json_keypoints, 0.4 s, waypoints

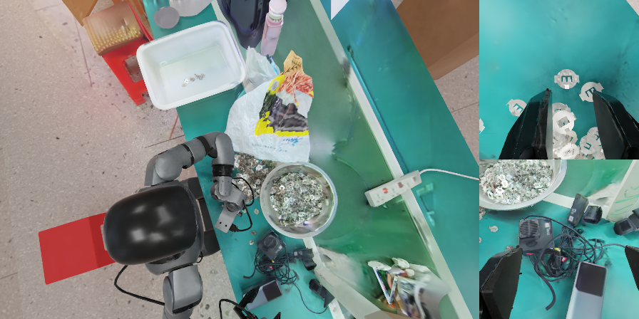R 166 -277 212, 74 32 -59, 40 -92 -1, 80. L 129 -15 34, -20 -17 -97, -72 69 3, 29. Camera 173 9 875, 5 17 -98, 96 -29 0
{"right": {"points": [77.0, -315.6, 283.6, 145.9, -231.1, 212.8, 185.3, -322.8, 212.2]}, "left": {"points": [152.8, 4.4, 149.8, 111.3, 1.6, 34.6, 146.8, -32.5, 33.2]}}

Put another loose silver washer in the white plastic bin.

{"right": {"points": [77.0, -315.5, 283.7, 145.9, -231.1, 212.9, 185.4, -322.7, 212.3]}, "left": {"points": [141.9, -9.0, 133.5, 100.8, -12.4, 18.3, 135.7, -46.6, 17.2]}}
